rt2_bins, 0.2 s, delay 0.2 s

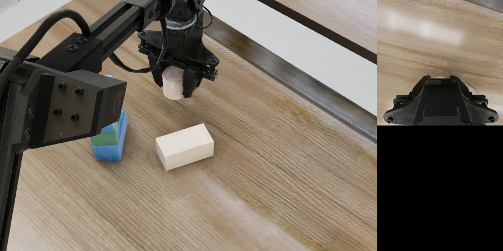R 395 170 54, -2 -1 -100, 26 -97 0, 28. Camera 42 -189 596, 45 43 -78, 69 -72 0

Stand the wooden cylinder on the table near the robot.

0 116 109 130 129 129 120 171
